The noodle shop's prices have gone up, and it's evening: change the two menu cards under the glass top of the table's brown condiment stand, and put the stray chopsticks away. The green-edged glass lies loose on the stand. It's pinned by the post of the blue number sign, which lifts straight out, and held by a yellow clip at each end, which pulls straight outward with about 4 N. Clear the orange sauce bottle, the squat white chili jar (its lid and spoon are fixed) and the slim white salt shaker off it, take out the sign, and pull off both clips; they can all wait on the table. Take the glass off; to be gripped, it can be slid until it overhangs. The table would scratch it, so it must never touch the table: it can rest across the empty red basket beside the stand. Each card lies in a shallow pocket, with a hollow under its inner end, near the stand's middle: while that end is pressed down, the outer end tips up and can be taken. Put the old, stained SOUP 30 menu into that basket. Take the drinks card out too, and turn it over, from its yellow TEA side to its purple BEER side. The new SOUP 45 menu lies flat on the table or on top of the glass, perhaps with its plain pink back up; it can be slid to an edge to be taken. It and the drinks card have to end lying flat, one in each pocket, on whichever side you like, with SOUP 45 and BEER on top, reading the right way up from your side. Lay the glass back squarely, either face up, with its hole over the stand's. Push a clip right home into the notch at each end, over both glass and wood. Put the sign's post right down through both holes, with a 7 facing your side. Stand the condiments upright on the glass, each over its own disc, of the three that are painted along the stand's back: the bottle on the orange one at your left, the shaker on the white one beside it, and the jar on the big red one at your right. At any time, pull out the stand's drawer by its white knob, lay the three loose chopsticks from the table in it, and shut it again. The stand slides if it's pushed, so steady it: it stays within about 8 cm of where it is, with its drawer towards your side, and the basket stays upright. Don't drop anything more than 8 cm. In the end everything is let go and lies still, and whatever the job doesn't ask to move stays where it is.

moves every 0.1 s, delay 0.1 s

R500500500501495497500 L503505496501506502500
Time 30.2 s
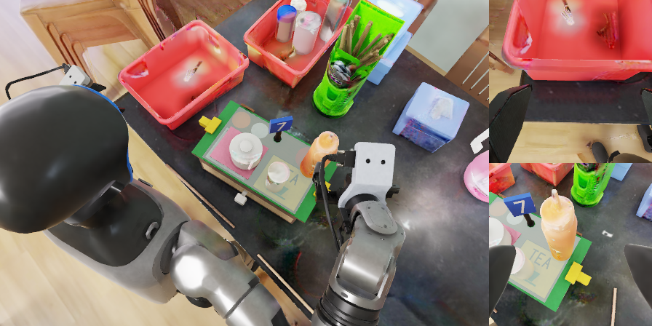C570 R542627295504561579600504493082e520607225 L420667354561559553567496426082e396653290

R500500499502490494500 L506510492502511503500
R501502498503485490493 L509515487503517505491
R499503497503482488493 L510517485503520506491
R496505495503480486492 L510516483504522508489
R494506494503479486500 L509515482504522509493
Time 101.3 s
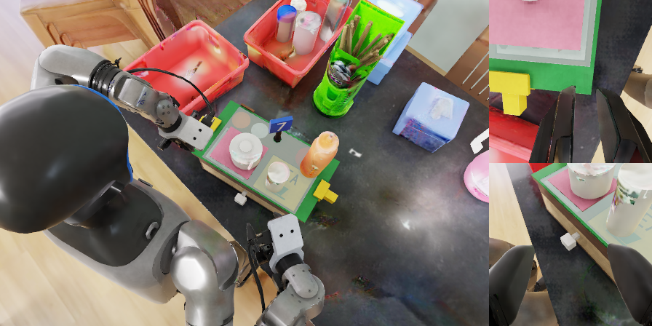C570 R509657279464547580593513534059e492630212 L471670322531595492450509414015e421614336

R541468515504517500514
R536476515502516501508
R532481515501516501500
R521490508500511502500
R519494510499511502500
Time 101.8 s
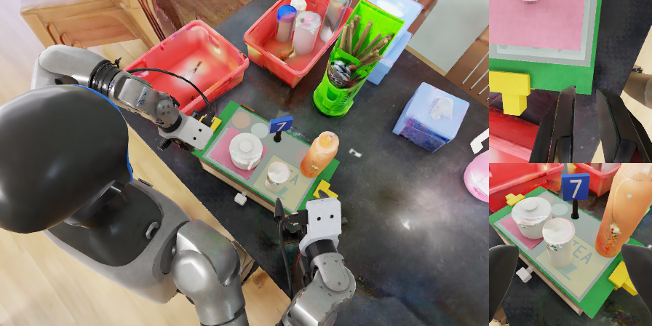C570 R525643287484541590599506515078e503629214 L471670322531595492450509414015e421614336

R519496512498512501500e515492505
R519495514498512500500e517491506
R517497511498511501500
R512500505498508502500
R510502504498507502500
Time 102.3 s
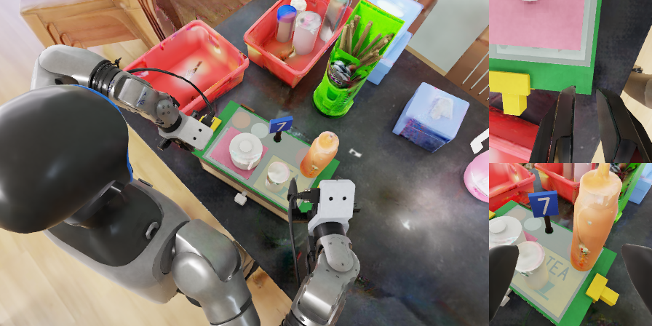C570 R532639294498540592600503501078e509627217 L471670322531595492450509414015e421614336

R509503504497506501500
R507502506497505501500
R506504504497505502500
R506504503498505502500
R506505503498505501500
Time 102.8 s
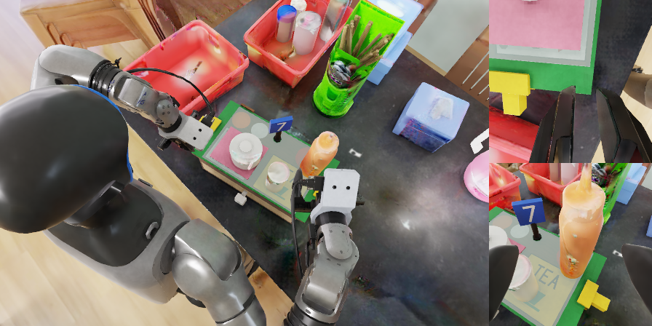C570 R535638298505541591600501494078e513627219 L471670322531595492450509414015e421614336

R506504503497504501500
R504505502497503502500
R503505499497502502500
R503505497498502502500
R502505497498501502500
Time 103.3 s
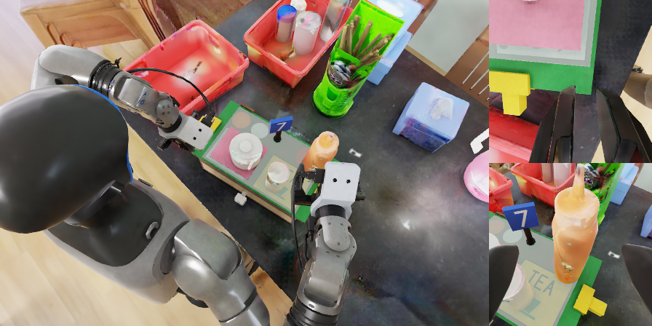C570 R536638300509541591599500490078e515627221 L471670322531595492450509414015e421614336

R502505497498501502500
R502505496498501502500
R502504496498501502500
R502504496498501502500
R502504497498501502500
R502504497498501502500
R502504496498501502500
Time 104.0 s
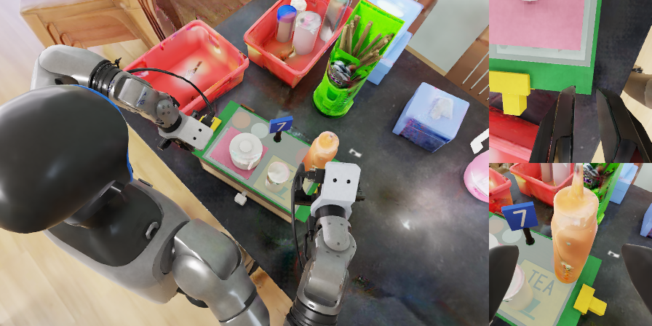C570 R537638300510541591599500489078e515627221 L471670322531595492450509414015e421614336

R502504496498501502500
R502504496498501502500
R502504496498501502500
R503511508498500502500
R504516517498500503500
R505515517
R506516514
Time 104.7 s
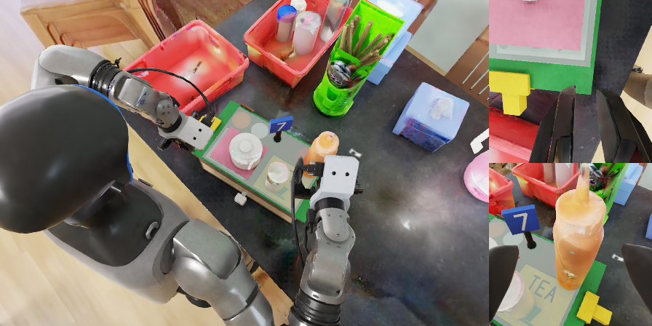C570 R537640304508541591600502491078e517627223 L471670322531595492450509414015e421614336

R505514513
R504512514
R503510508
R503509507
R504507506
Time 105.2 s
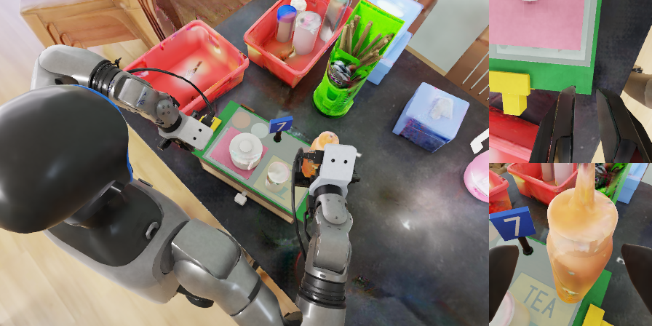C570 R537645310508542590599503490078e521628228 L471670322531595492450509414015e421614336

R504506507
R504506506
R503506506
R503506506
R503504504
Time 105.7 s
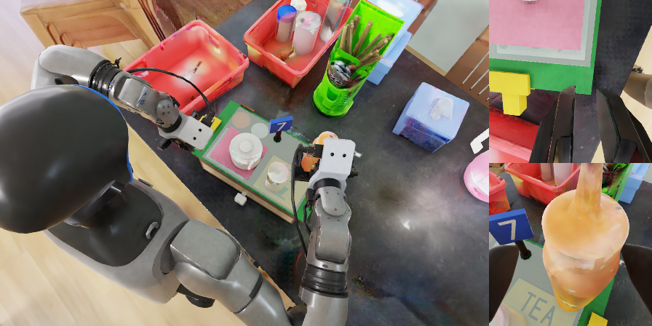C570 R538646313508542590599503490078e523628230 L471670322531595492450509414015e421614336

R503503501499500499460
R503502499499500499460
R503501499500500499461
R502502499499500500480
R502502499499500500486
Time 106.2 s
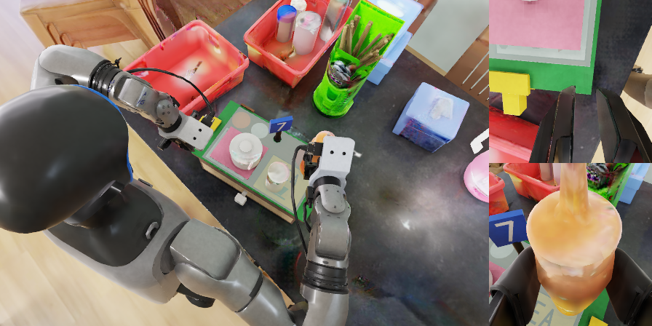C570 R538647314508542590599503490040e523628231 L471670322531595492450509414015e421614336

R502502499499500500486
R502501499499500500486
R502502499
R502502499
R502501499
R502502499
R501502499
R501502499
R501501499
R501502499
R501502499
R501502499
R501502499
R501502499
R501501499
R502489499
R502476499
R517475500498504499490
R531478502499507498490
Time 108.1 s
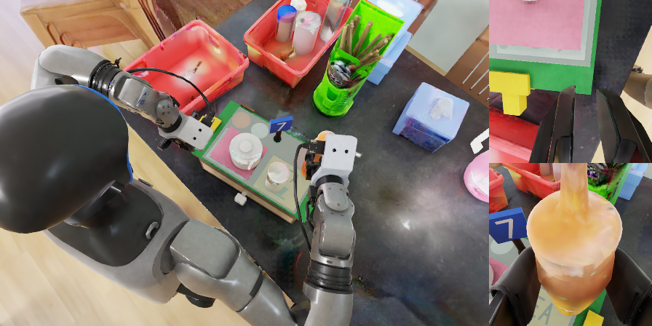C570 R539645313508546588599502490039e525626232 L471670322531595492450509414015e421614336

R537487501499509498490
R538492504500510498490
R539496508500510498490
R542496511500510497490
R542503511501511498490
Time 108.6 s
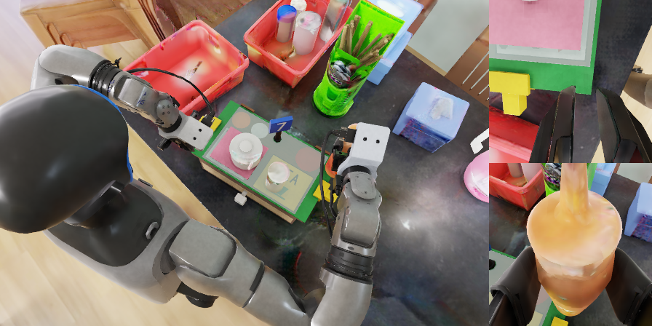C570 R554642315520549585597499477039e528621237 L471670322531595492450509414015e421614336

R540511511502512499490
R537514511502511499490
R535519510502511498490
R533525508502510499490
R530525506503509499490
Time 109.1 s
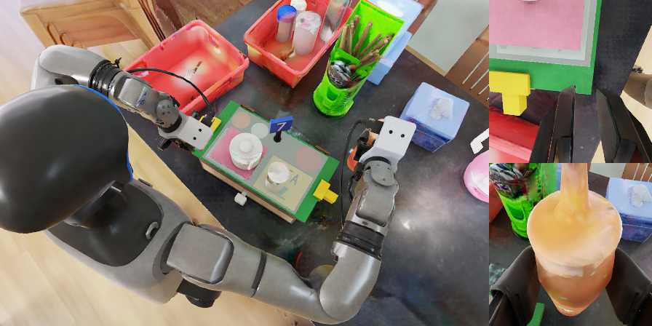C570 R569649320533549581593500462039e531623246 L471670322531595492450509414015e421614336

R529524505504509498490
R526523505504508497490
R523520505504507497490
R517510503504504497490
R512506503504502497490
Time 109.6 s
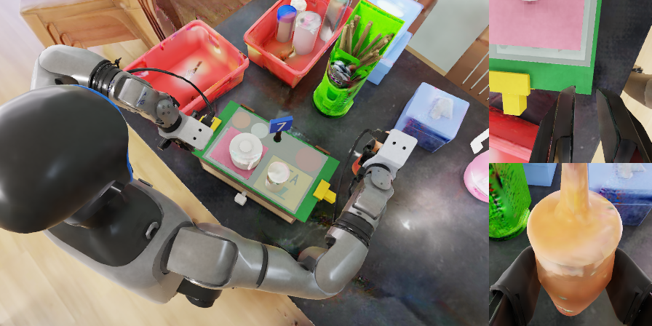C570 R578665321542549577587503451039e530632253 L471670322531595492450509414015e421614336

R508505504504501497490
R506505506504500497490
R505502505503500497490
R505499505503500497490
R503499505502500498490
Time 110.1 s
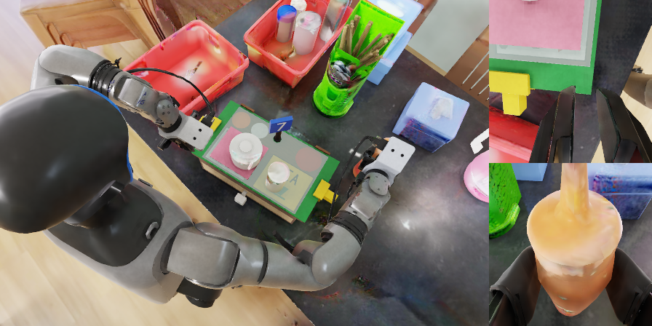C570 R581670320544547577586503449039e529635256 L471670322531595492450509414015e421614336

R501502504
R500505503
R499507502
R498510501
R497510501
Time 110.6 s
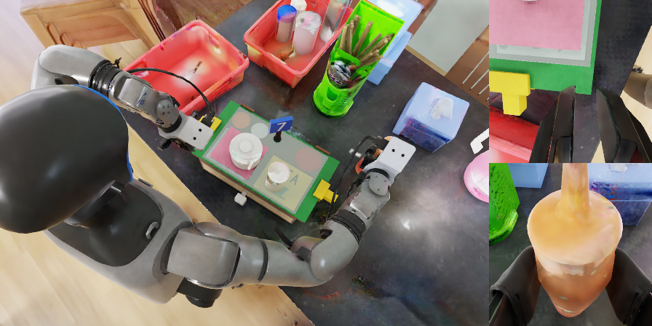C570 R582670322545543578586503449039e528636257 L471670322531595492450509414015e421614336

R497509500
R496510499497499501490
R496510499497499501490
R496509499497499502490
R496509499497500502490
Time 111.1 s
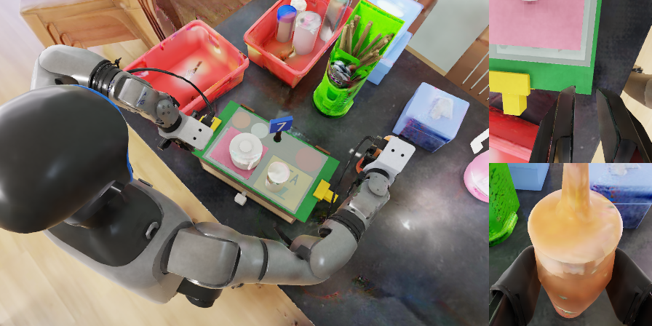C570 R582670322545541579586502449039e528637258 L471670322531595492450509414015e421614336

R496510499497500502490
R496509499497500502490
R496509499497500502490
R496510499497500502490
R496509499497499502490
R496509498497499502490
R496510498497499502490
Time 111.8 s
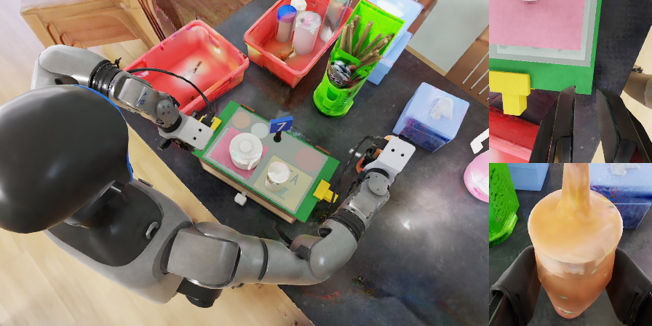C570 R582670322546541579586502449039e528637258 L471670322531595492450509414015e421614336

R496510498497500502521
R496510498497500502521
R496507500498499501514
R499498503
R499497503
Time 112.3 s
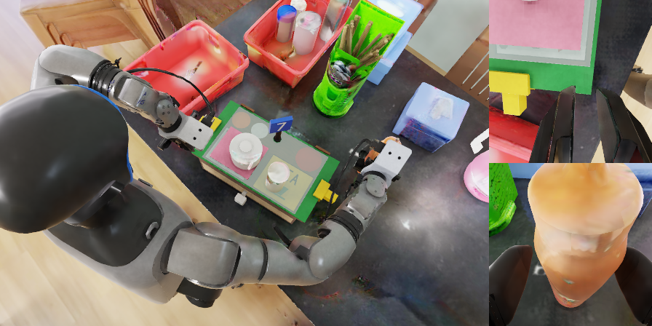C570 R581674321545545577586503449058e528637257 L471670322531595492450509414015e421614336

R499496503
R499496504
R493488493
R487480482
R479473478503498501500
R476468482505496501500
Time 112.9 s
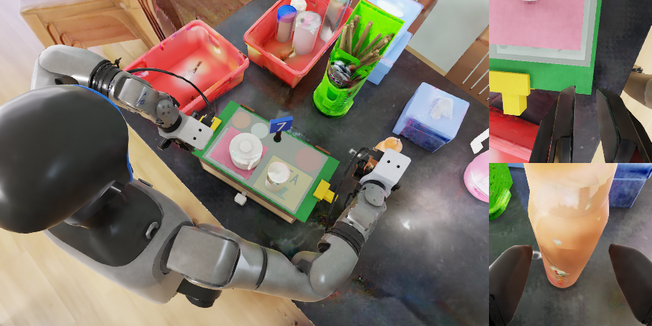C570 R579673314545548575586500448058e528636250 L471670322531595492450509414015e421614336

R480471487506496501500
R478476487506492500500
R475480485507488500500
R472482482507486499500
R470479485508485498507
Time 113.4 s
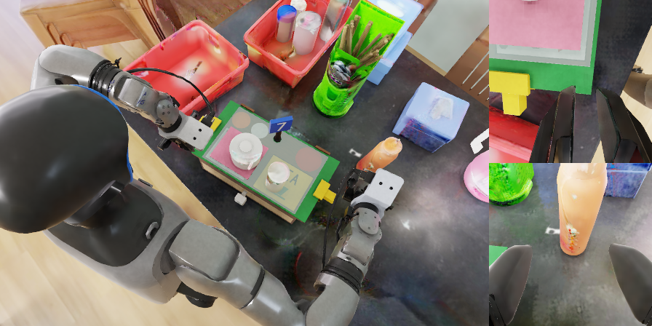C570 R569668302537548580590503457058e524629234 L471670322531595492450509414015e421614336

R468478486508485498507
R468480486507486498500
R467481487506486497500
R465482488505486497500
R465484489504486497500
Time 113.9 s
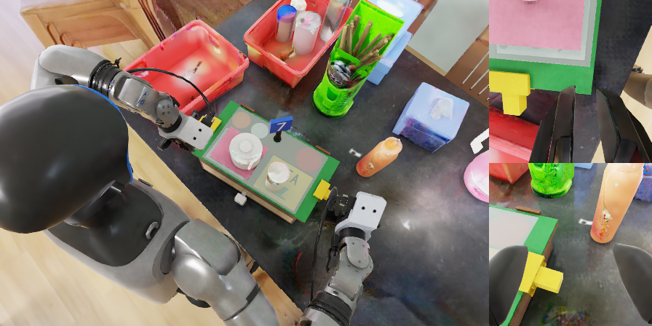C570 R554663293520542588597506476065e517624222 L471670322531595492450509414015e421614336

R463485491503486497507
R462486491502486497507
R461488492502487497500
R460489495502487497500
R461491499501487498500
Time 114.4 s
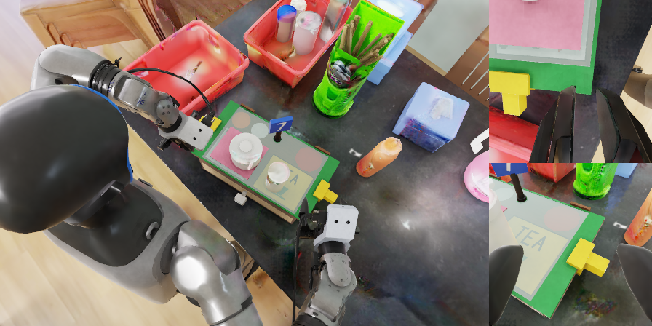C570 R538659288503540592600504495071e509620215 L471670322531595492450509414015e421614336

R465492500500488498500
R472494500500491499500
R478497502499493499500
R482499504499495499500
R485501504498496500500
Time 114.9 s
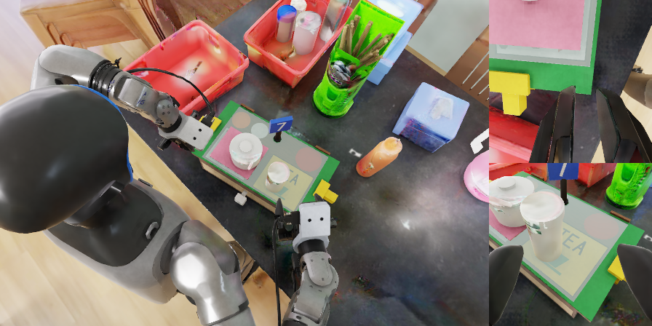C570 R525656289490540591599501511071e506617213 L471670322531595492450509414015e421614336

R488502502498497500500
R489503501498497501500
R490503501498497501500
R490503501498498501500
R491502502498498500500
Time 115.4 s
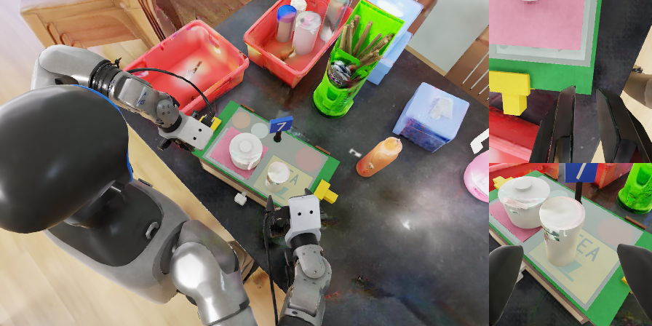C570 R521656291485541590599501516071e507617214 L471670322531595492450509414015e421614336

R492502501
R495502499
R497502499
R498502498
R498502498
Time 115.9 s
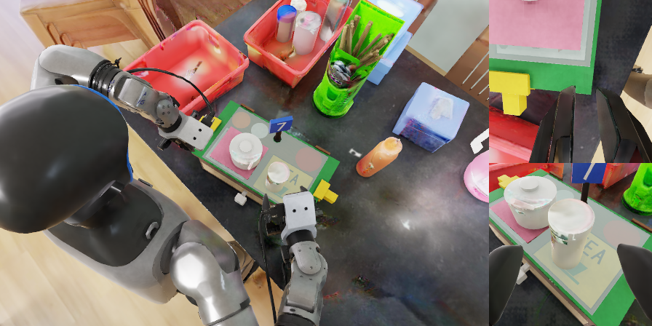C570 R519656292484542589598500518071e508617214 L471670322531595492450509414015e421614336

R498501498
R499501498
R499501498
R499501498
R499502498
R499501498
R499501498
R499501498
R499501498
R497508510500499502500
R495513519
R495514517
R495515512498500502500
R496512512
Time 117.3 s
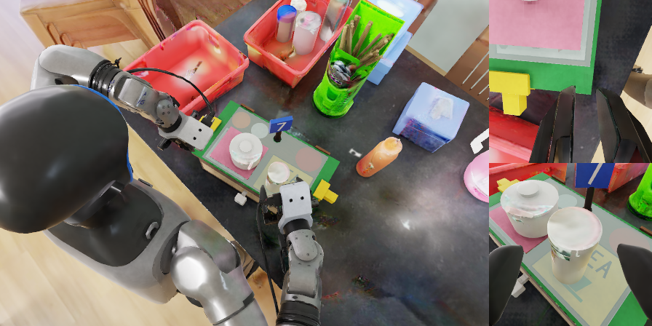C570 R517659298482541589598501520071e512620217 L471670322531595492450509414015e421614336

R496511513
R497510508
R497508506
R498507506
R498506507
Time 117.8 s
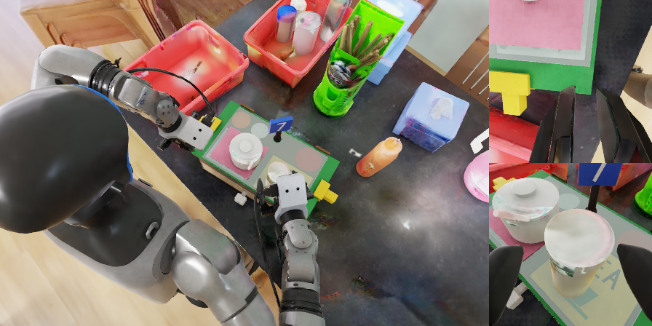C570 R516662303481541589598502520071e516624221 L471670322531595492450509414015e421614336

R498506507
R497506506
R497506506
R498504504499499500460
R499502501499499500460
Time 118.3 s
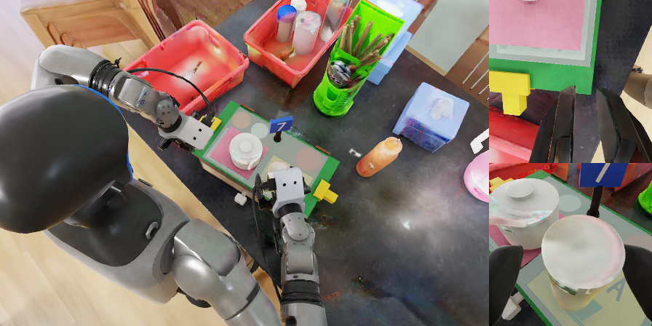C570 R515664306481542589598503520065e518627224 L471670322531595492450509414015e421614336

R500502500499500500461
R499501500500500500480
R499500500500500500484
R499500500500500500484
R499500500500499500484
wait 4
R500487499500500500490
R502474498500501500490
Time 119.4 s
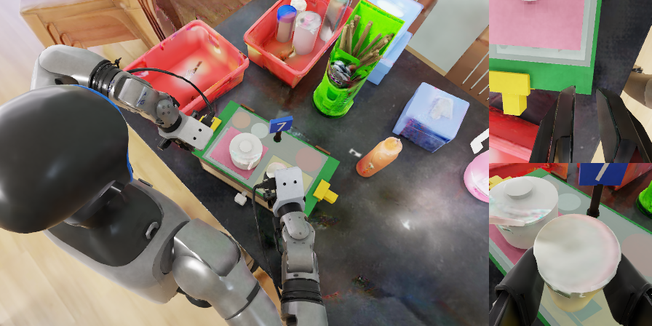C570 R516665306481543588598502520035e517626223 L471670322531595492450509414015e421614336

R512473489501506501490
R522478482503510501490
R528486478503512501490
R531488479504512500490
R533492477503513500490
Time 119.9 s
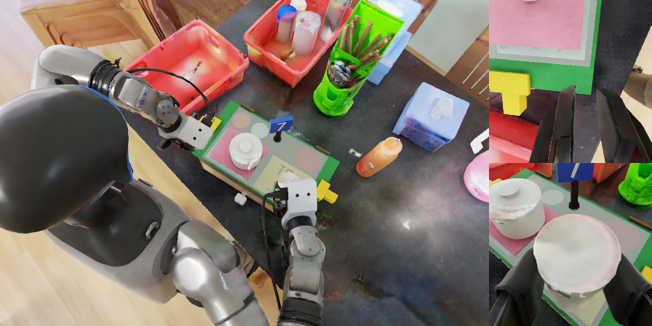C570 R522659298490545589600504509035e512620217 L471670322531595492450509414015e421614336

R534495476502514500490
R534497476502514500490
R536499477502515500490
R536501477502515500490
R536504478501515499490
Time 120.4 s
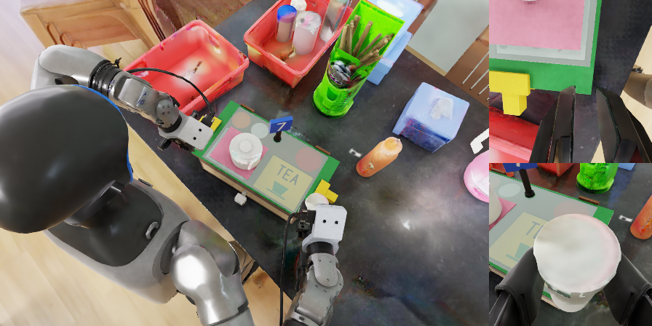C570 R536659286508544589599505488035e505620213 L471670322531595492450509414015e421614336

R537507478501516499490
R537507479501516499490
R537511480501516500490
R538514481500516500490
R537515482500515499490
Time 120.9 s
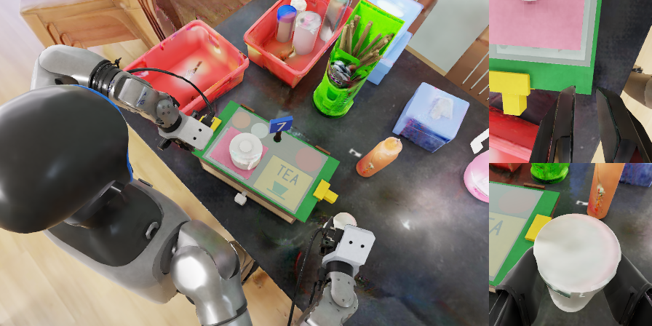C570 R551663278528544586594505467035e504624214 L471670322531595492450509414015e421614336

R537518483500516499490
R537520484500516498490
R536521485499515498490
R535524486499515498490
R535525488499514498490
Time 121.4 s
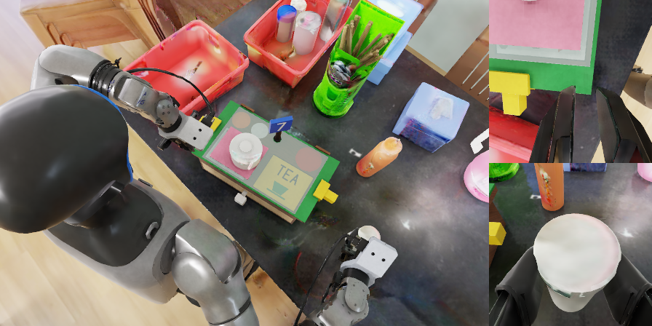C570 R566672272546543578585504448035e508632218 L471670322531595492450509414015e421614336

R532524489499513498490
R522517489498509499490
R514517491498507499490
R510516495499504498490
R509515498500503498490
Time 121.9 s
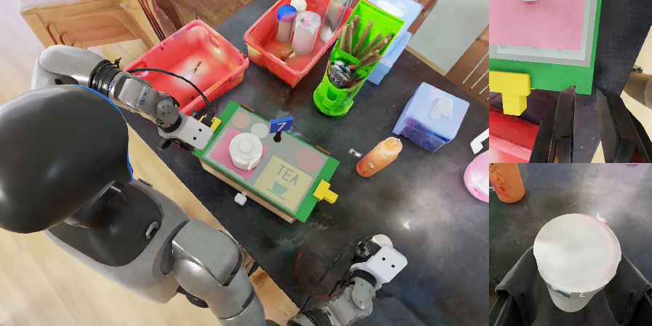C570 R575682269557544570576503436035e511639225 L471670322531595492450509414015e421614336

R507512497499502498490
R506510497
R505506498
R503505499
R502505499
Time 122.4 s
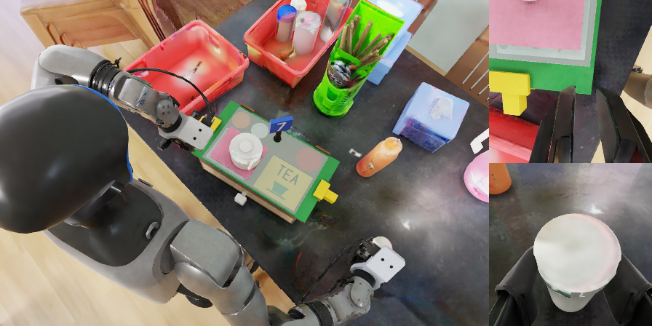C570 R578688269559544568575502434035e512643229 L471670322531595492450509414015e421614336

R501506500
R501508499
R500507498
R498507497
R497507497
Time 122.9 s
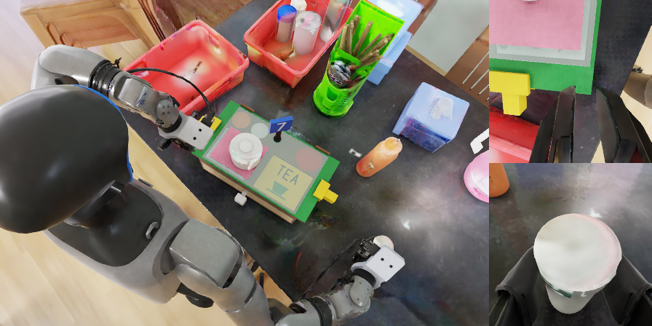C570 R579688270560541569575501434035e513645231 L471670322531595492450509414015e421614336

R497507497
R497507498
R497507498498502502490
R497507497498502502490
R497507498499501503490
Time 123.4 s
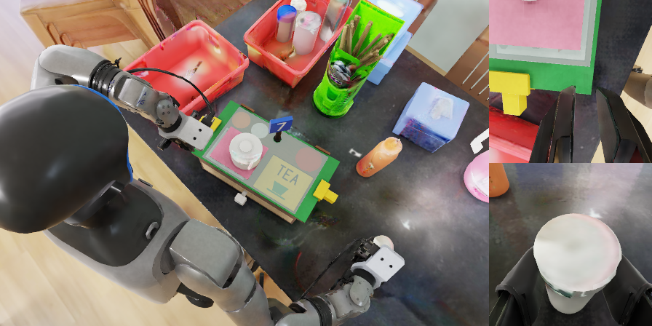C570 R579688270560541569575501434034e513645231 L471670322531595492450509414015e421614336

R496507497499500503490
R497507497
R497507497499500503490
R497507497498501503490
R497507497498501503490
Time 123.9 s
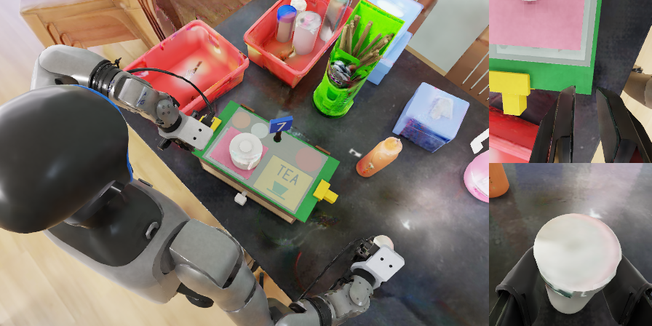C570 R579688270560540569575501434034e512645231 L471670322531595492450509414015e421614336

R497507497498501503490
R497507497
R496507497
R497507497499500502519
R497507497499500502519
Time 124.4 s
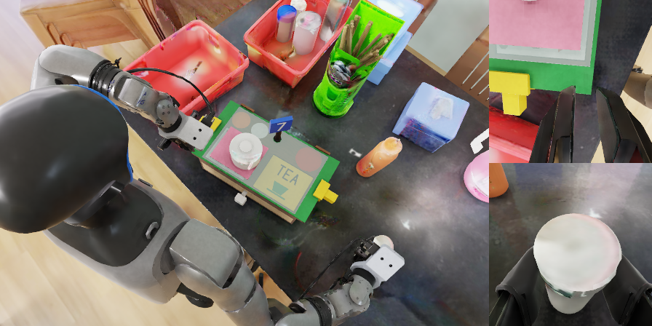C570 R579688270560541568575501434036e512645231 L471670322531595492450509414015e421614336

R498505497499501502514
hold
hold
hold
hold
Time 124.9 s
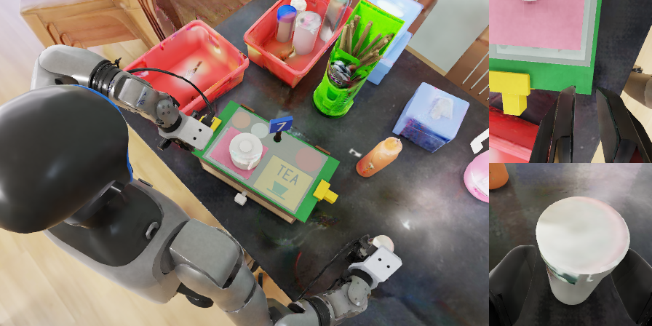C570 R578690269559543568575502433052e512645230 L471670322531595492450509414015e421614336

R491490489
R482481478
R472468478502496499500
R467460485505493499500
R460459497506486499505
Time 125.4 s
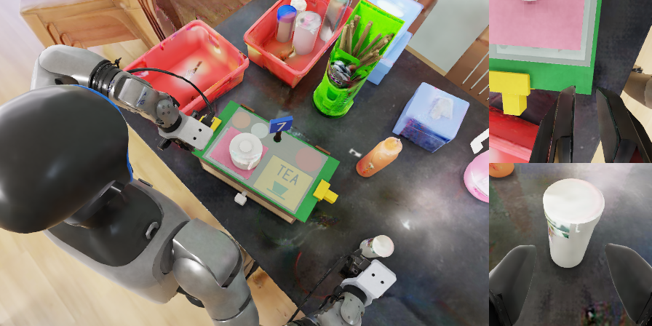C570 R570685260557546568576501435052e506639221 L471670322531595492450509414015e421614336

R457459507507481499505
R460465514507479499506
R463471514507480499500
R471479511506485499500
R471483512505485499500
